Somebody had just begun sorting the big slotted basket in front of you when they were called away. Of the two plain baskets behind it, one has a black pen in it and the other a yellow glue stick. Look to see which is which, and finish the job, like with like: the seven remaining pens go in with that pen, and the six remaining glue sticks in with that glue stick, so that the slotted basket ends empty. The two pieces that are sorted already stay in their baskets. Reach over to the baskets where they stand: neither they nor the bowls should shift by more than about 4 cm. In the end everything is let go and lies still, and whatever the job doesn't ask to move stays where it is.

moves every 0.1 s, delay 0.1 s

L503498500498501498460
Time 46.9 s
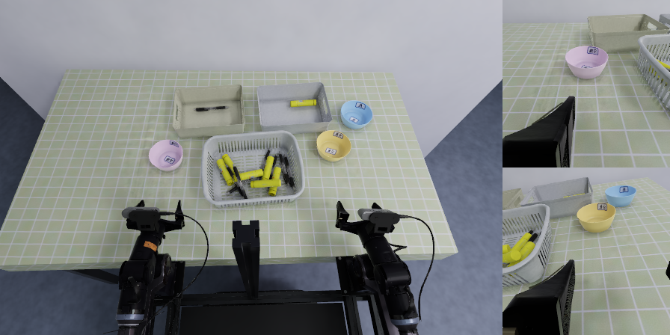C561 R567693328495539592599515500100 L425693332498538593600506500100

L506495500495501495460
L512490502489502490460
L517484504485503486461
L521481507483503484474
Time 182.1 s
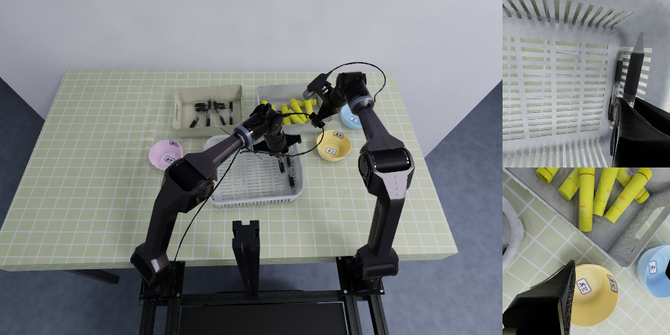C561 R554691409496595532572481566099 L515698374520597513597478511009

L497489498
L497495498
L498497498
L498498498
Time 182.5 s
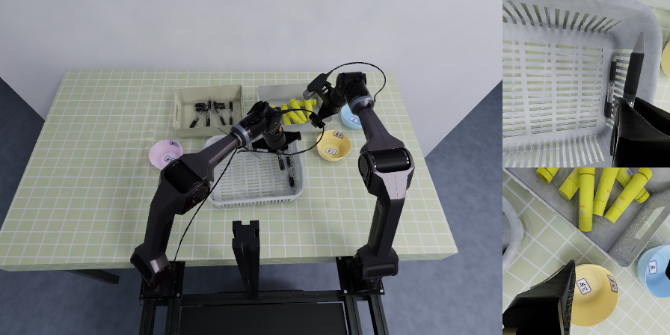C561 R554691409496595532572481566099 L514695374521596515597477511009

L499497498
L499497498
L499497499
L499498500
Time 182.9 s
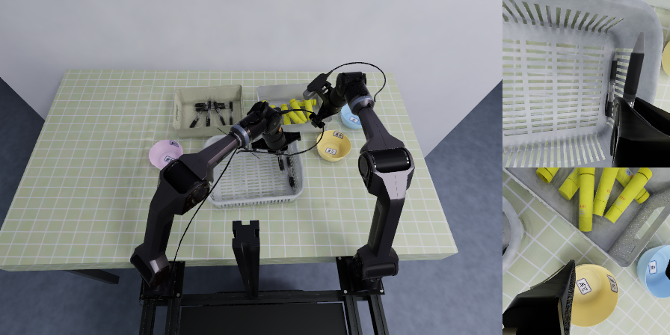C561 R554691409496595532572481566099 L514695374521597515597477511009

hold
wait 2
L496500505
L491499510501499499491
L481499520502499497491
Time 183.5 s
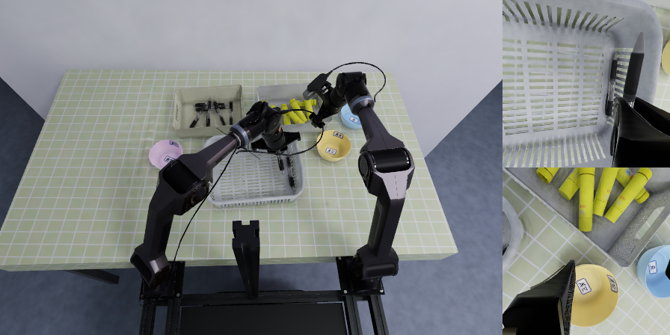C561 R554691409496595532572481566099 L514694374521597515597477511009

L474498528503499495491
L470498533504499494491
L471497534504500493491
L472497533504500493491
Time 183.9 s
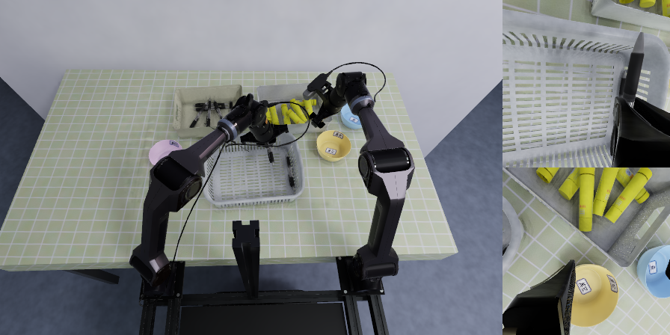C561 R554691409496595532572481566099 L504694383524595518596474512009

L472497533504500493491
L473497532504500493491
L473497533504500494491
L472498533503500494491
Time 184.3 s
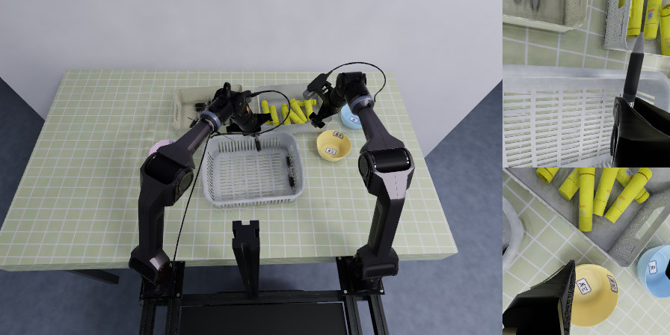C561 R554691409496595532572481566099 L495694393529593522594468512009

L472499534503499493491
L472499535504499493491
L472499535504499493491
L473499536504500493491
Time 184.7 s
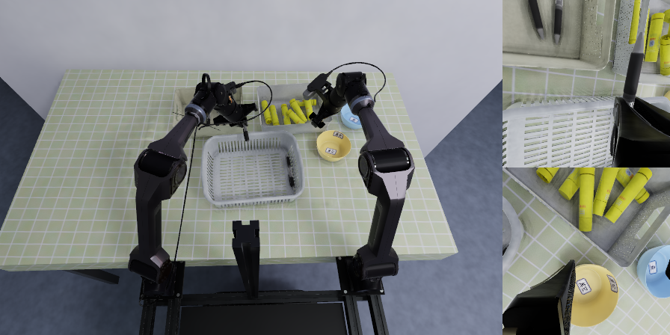C561 R554691409496595532572481566099 L485693403535591525592462512009

L472498536504500493491
L472499534504500494491
L471500532503500494491
L472500532504500493491
